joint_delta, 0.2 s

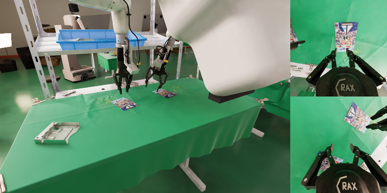R joints 112 -60 -88 83 -83 -65 5, 377 -47 64, 0 39 -92, 73 63 26, 70. L joints -123 78 99 -73 91 81 16, 418 116 62, 5 0 -100, -22 98 -1, 40. Camera -345 385 381, 81 -43 -40, -47 -88 0

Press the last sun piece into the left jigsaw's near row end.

R546475486469497448509529 L489494495506482516516542
